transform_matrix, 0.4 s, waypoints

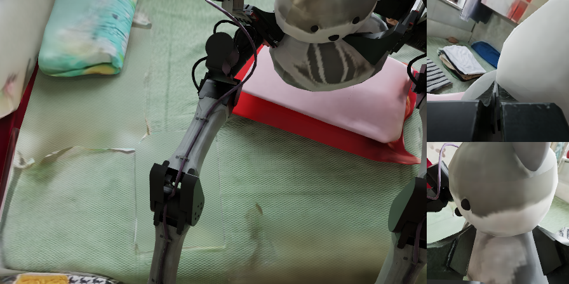R 555 -203 434, 46 87 18, 87 -48 10, 87. L 622 -71 403, 67 -65 36, -72 -47 50, 0. Camera 0 -3 960, 47 13 -87, 6 -99 -12
right matrix: -0.172 0.872 0.459 0.555 -0.112 -0.480 0.870 -0.203 0.979 0.099 0.180 0.434; gripper: 0.087
left matrix: 0.156 -0.724 0.672 0.622 0.597 -0.473 -0.648 -0.071 0.787 0.502 0.358 0.403; gripper: 0.000

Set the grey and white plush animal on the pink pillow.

right matrix: -0.310 0.828 0.467 0.577 -0.070 -0.510 0.857 -0.228 0.948 0.233 0.216 0.418
left matrix: 0.056 -0.727 0.685 0.630 0.667 -0.483 -0.567 -0.108 0.743 0.489 0.458 0.398
